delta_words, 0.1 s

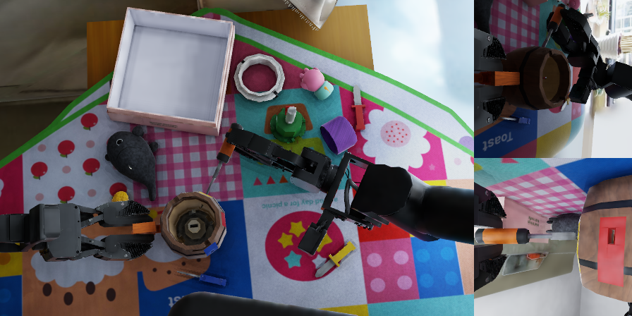R -5 1052 281, -91 6 40, -9 -100 -4, 20. L -148 1048 130, 88 47 9, 11 0 -99, 16. Camera 1115, 0 97 23, 100 0 0

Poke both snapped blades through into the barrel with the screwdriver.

R left 3 down 1 near 10 tipnear 1 close 20 L right 0 close 16
